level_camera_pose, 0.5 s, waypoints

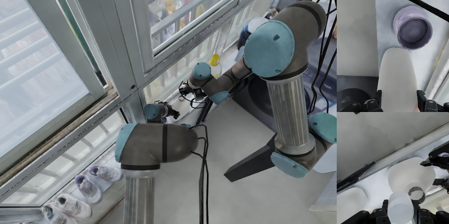R 117 985 585, -9 97 22, -96 -2 -28, 41. L 36 1108 538, 39 82 42, -73 0 68, 58. Camera 1220, 0 90 43, 100 0 0
R529746396491597522404498472041 L509777385539582542427500568058

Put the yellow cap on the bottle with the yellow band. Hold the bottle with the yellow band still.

R520745391484597518416497445001 L509777385539582542427501568020
